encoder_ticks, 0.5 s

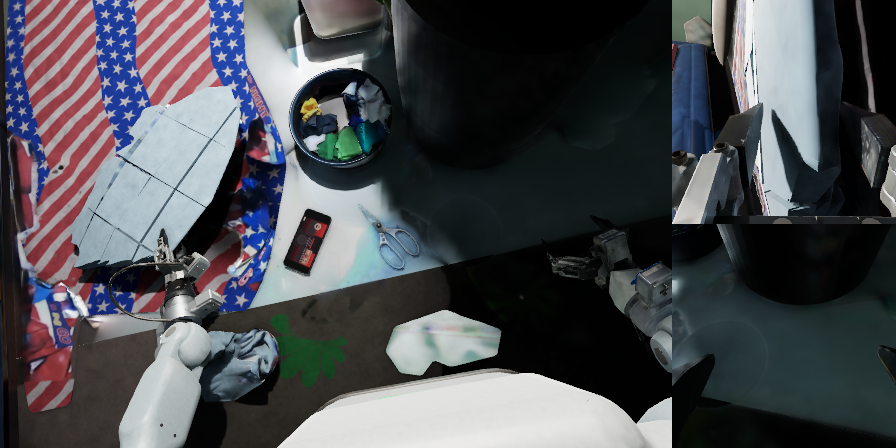R joints -122 50 43 114 32 -3 -6, 287 -339 211, 77 19 -61, 25 -97 1, 101. L joints 73 -46 -2 -67 21 8 -27, 471 498 109, 91 21 -37, -31 -24 -92, 50. Camera 160 5 1157, 24 9 -97, -18 -97 -14
661,2617,2534,3339,2408,2018,1977,101,2875,1530,2024,1285,2289,2134,1742,50

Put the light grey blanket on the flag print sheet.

661,2617,2534,3339,2408,2018,1977,101,2972,1570,2000,1182,2259,2170,1718,50
